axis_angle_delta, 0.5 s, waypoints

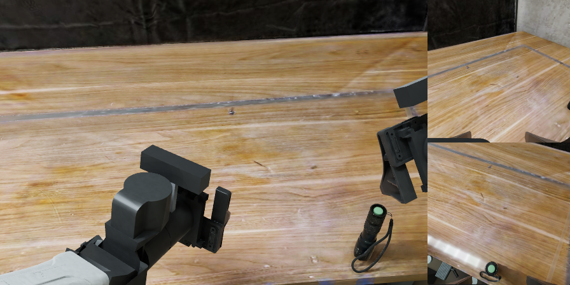R 327 -321 214, 66 24 -71, 38 -93 4, 73. L 357 -25 142, 77 -56 -30, -58 -81 1, 74. Camera -118 0 769, 70 -6 -71, -9 -100 -1

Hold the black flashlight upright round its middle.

right position: -0.9 -1.0 -2.1; rotation: 0.10 0.35 0.93 12.8
left position: -0.6 -8.5 -4.9; rotation: -0.19 -0.22 -0.96 18.7
